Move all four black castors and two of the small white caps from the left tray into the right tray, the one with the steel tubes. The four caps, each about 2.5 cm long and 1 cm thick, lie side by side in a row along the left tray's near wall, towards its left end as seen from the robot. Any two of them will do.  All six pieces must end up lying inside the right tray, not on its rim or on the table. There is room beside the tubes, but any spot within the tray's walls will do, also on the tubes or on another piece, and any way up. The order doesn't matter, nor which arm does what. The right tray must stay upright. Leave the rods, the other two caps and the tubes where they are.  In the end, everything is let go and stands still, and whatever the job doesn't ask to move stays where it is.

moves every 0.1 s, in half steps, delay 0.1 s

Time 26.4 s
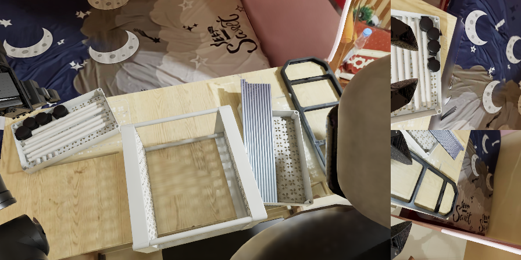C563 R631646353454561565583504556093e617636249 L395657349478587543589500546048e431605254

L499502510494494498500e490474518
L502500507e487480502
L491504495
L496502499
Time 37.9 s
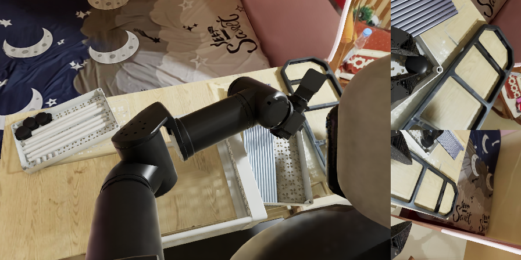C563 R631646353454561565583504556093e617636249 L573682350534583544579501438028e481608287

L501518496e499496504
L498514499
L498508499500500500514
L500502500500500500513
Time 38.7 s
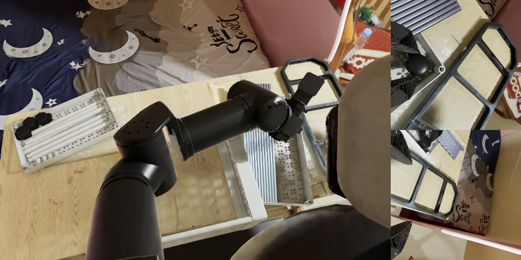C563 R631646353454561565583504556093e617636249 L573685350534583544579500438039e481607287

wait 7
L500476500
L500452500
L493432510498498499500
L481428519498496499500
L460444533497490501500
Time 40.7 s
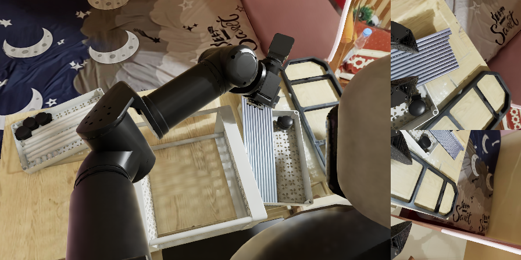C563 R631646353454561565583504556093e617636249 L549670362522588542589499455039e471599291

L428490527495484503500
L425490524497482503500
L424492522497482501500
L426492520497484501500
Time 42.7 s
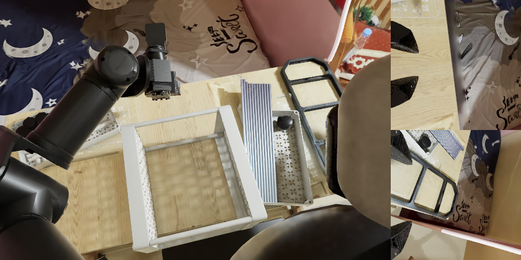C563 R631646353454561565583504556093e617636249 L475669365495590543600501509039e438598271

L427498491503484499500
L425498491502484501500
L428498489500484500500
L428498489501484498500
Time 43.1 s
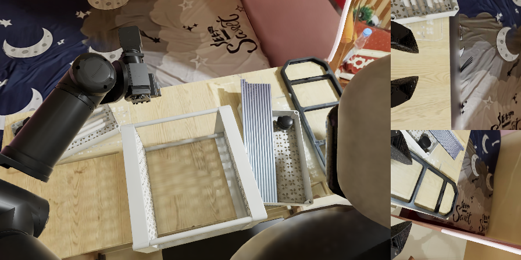C563 R631646353454561565583504556093e617636249 L461669363490590543598501520039e432597265

L426500489503484499500
L425500486502484501500
L425500486500484500500e486502472
L428498489501484498500e488502477
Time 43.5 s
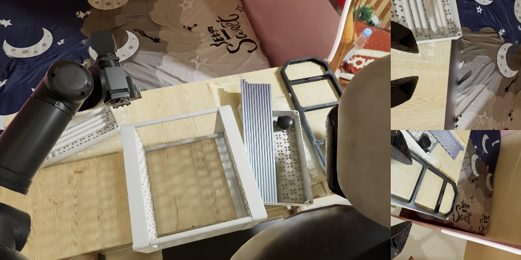C563 R631646353454561565583504556093e617636249 L446669361486589543595501530039e428596259

L424500488501484498500
L422498487502484501500
L425498486502484501500
L427500485500484500500
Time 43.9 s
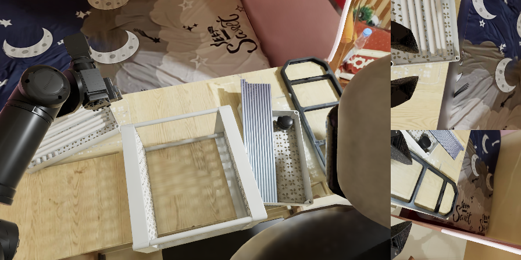C563 R631646353454561565583504556093e617636249 L432669358482589541592500540039e425595255

L425498484500484500500
L425498486500484500500
L425498484500484500500
L425498484501484498500
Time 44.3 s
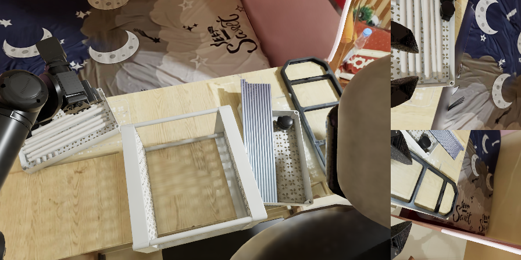C563 R631646353454561565583504556093e617636249 L418669355477589539587501549039e423593252

L425498484501484498500
L424498482500482500500e497500491
L426496482500482500500e499502491
L428498483501484498500
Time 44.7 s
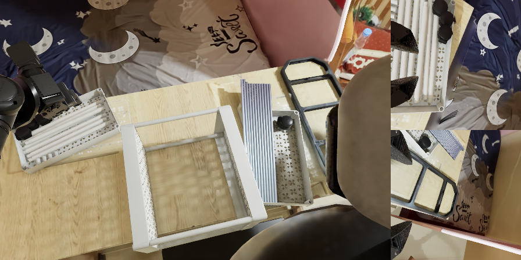C563 R631646353454561565583504556093e617636249 L403669352473589536581501558039e421592250

L430498482501484498500
L453496489500490500500
L459498495502492501500
L459504497502492501500
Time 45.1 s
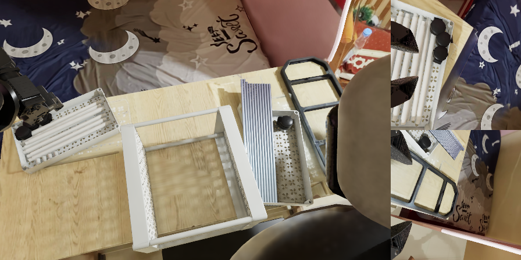C563 R631646353454561565583504556093e617636249 L392669348470589534576501565039e421591249

L456506494500490500500
L475502498
L486508504
L489514507
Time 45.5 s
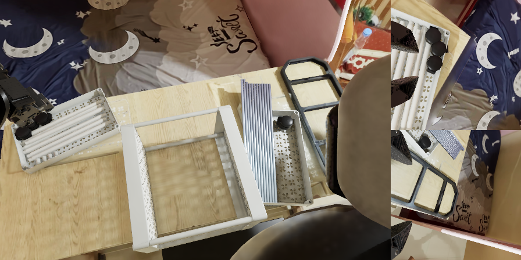C563 R631646353454561565583504556093e617636249 L385670347468589533573500569039e421590250

L490516505
L492514506501498498500
L492512504
L494510504
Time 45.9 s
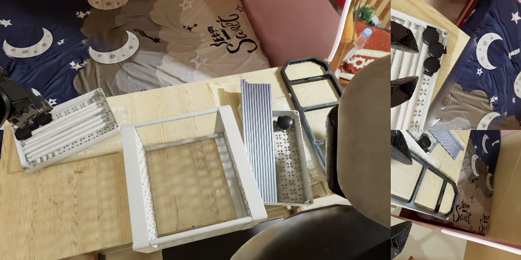C563 R631646353454561565583504556093e617636249 L383674348469589533572500569039e422591253

L492508506
L492510506500498500500
L496506505
L503502505
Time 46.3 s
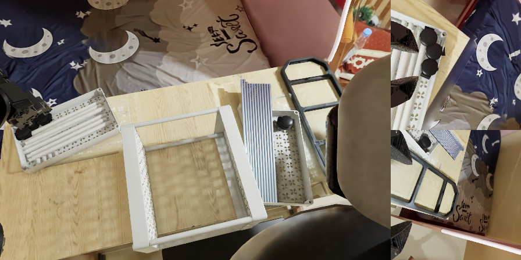C563 R631646353454561565583504556093e617636249 L381676348468589532572500570039e423591254

L501496504
L501496503
L501496503
L501498503
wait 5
L497514510
L493530517
L494524511
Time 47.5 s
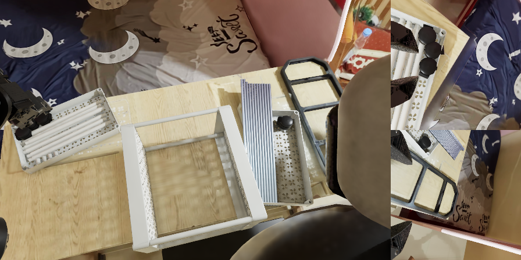C563 R631646353454561565583503556093e617636249 L380677350468589533572500570039e424592256

L495520509
L490520511
L494522511
L495516509
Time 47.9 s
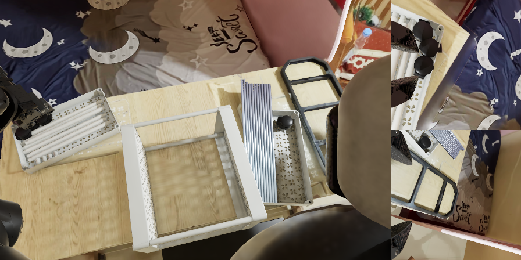C563 R631646353454561565583504556093e617636249 L379682352469589533572500570039e427592262

L493512508
L493510508
L493510508
L494510506
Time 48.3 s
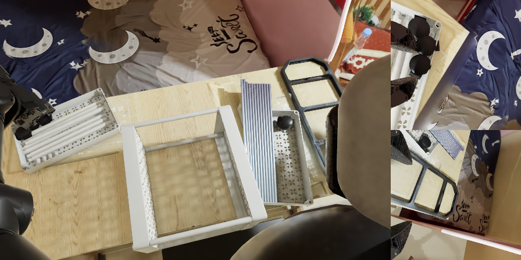C563 R631646353454561565583504556093e617636249 L378685353469589533572500570039e430592266

L494510506
L496506505499500502460
L499502502499500502460
L500500500500500500470
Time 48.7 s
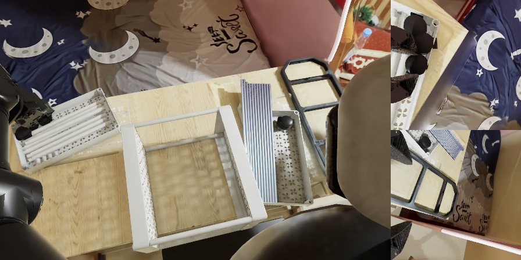C563 R631646353454561565583504556093e617636249 L377686354468589533572500570029e432591270

L500500500500500500474
L498500499500500500473
L498500499500500500474
hold
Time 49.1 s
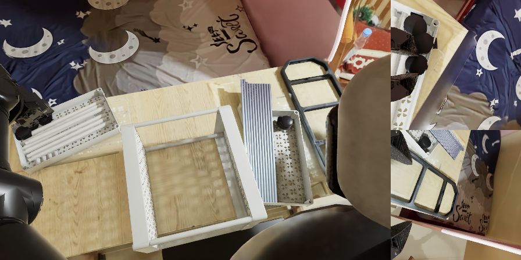C563 R631646353454561565583504556093e617636249 L377686354468589533572500570027e432591270

hold
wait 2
L503478499
L507454498
L518436502
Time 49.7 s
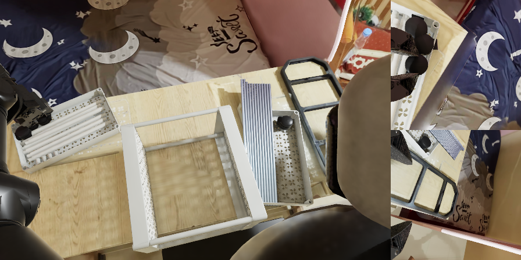C563 R631646353454561565583504556093e617636249 L377684354468589532571501570027e431591268

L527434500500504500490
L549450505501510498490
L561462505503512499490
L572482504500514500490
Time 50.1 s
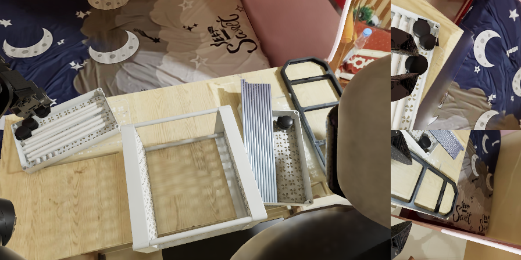C563 R631646353454561565583504556093e617636249 L384672354469589533574500568021e426590260

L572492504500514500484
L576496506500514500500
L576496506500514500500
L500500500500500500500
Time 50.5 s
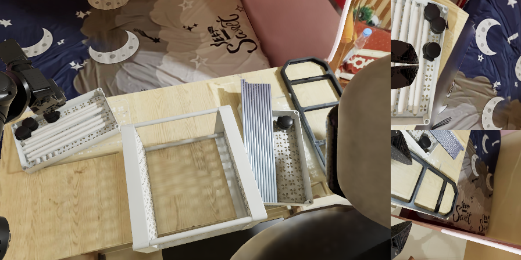C563 R631646353454561565583504556093e617636249 L398671355472589536580501560000e424592256

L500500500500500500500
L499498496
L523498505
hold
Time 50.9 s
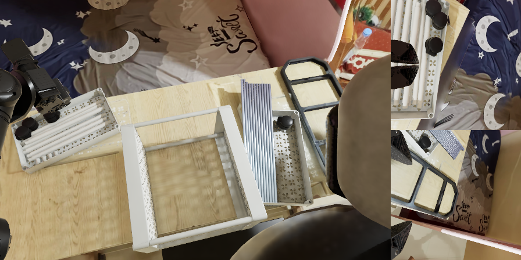C563 R631646353454561565583504556093e617636249 L400670356472589536580501560000e424593255

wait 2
L486506498500504500500
L472512495501508498500
L455514490500508500540
L455512490499508502540
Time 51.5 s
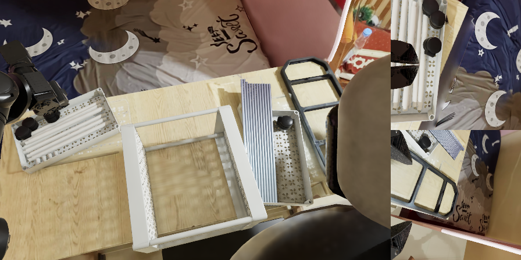C563 R631646353454561565583504556093e617636249 L397672355475589538583500556003e424592255

L463510490499508502540
L479506493498504499523
L479504493498502499511
L482504498500504500500
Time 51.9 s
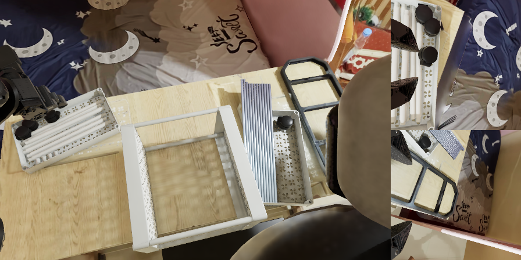C563 R631646353454561565583504556093e617636249 L391674354476589539585500552045e423590256

L482506496
L485506495499504502500
L485506495
L483506494500504500500
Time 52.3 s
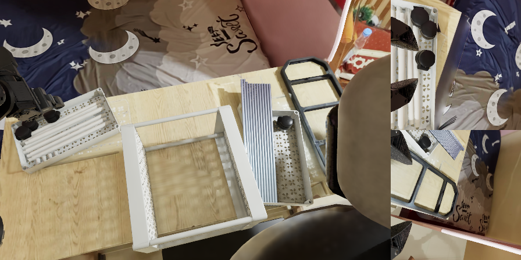C563 R631646353454561565583504556093e617636249 L389675354477589540587500550047e423589257

L483504494
L487502496
L494500498
hold
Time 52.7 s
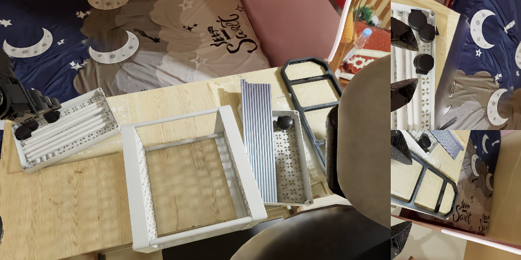C563 R631646353454561565583504556093e617636249 L386676353478589540587500549047e423589257

hold
hold
L494512504
L490524511
L489530513
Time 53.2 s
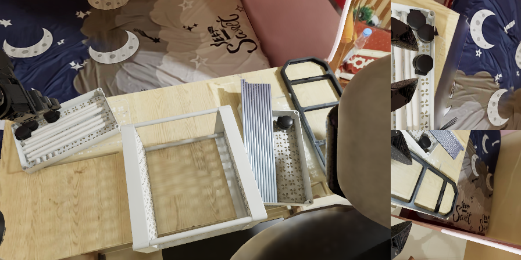C563 R631646353454561565583504556093e617636249 L385677354478589540587500549047e424589259

L492526512
L491520508
L494514506
L494512504
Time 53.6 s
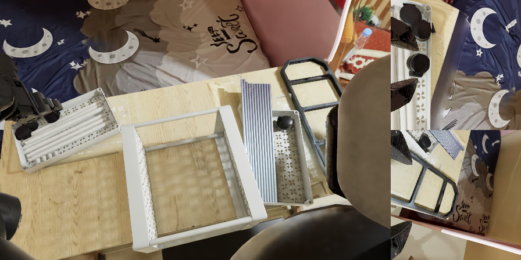C563 R631646353454561565583504556093e617636249 L384682356478589540587500549047e427590264

L496514505
L494514504
L496514505
L496508505
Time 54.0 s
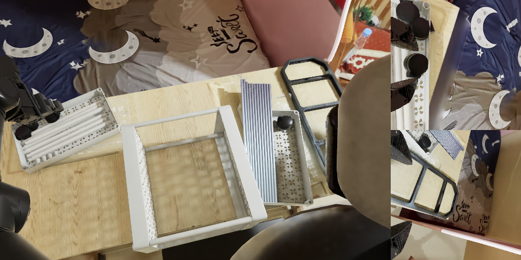C563 R631646353454561565583504556093e617636249 L383685357478589540587500549047e429590266

L497504503500500500460
L497500501500500500460
L497498501499500502461
L498500499499500502473
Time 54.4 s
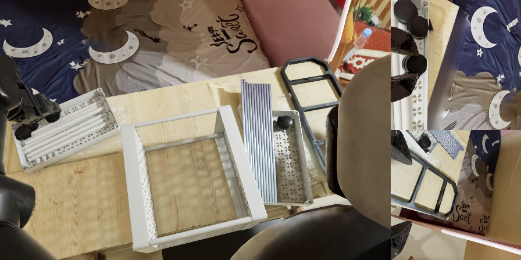C563 R631646353454561565583504556093e617636249 L383686357478589540587500549028e431590268

L500500500500500500473
L502500501500500500473
hold
hold
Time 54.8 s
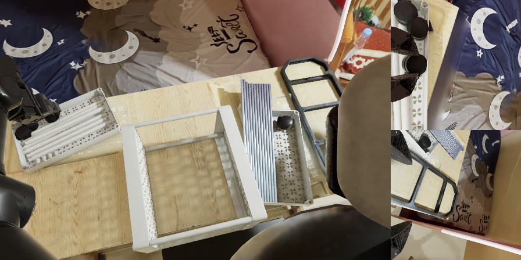C563 R631646353454561565583504556093e617636249 L383686357477589539587501549028e430590268

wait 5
L503476499
L504454499
L512436502502502501490
L525434502500504500490
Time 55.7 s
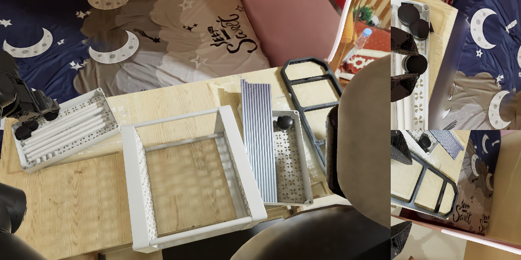C563 R631646353454561565583504556093e617636249 L384680357478589539587501549028e428589265

L547450503501508498490
L559466505503510499490
L569486501500510500490
L571494502500510500490
